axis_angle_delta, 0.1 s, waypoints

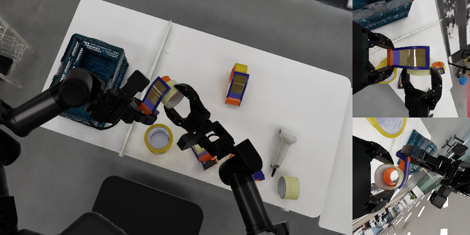R 505 14 223, 50 84 -21, 64 -20 74, 85. L 430 74 183, 24 -37 -90, -50 -84 21, 60. Camera 235 -78 1293, 18 4 -98, 30 -96 1

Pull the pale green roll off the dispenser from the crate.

right position: -0.8 -1.3 0.4; rotation: 0.31 0.72 -0.62 0.2; gripper: 4.4
left position: -0.2 -0.2 0.1; rotation: -0.87 0.47 -0.10 0.2; gripper: 1.9
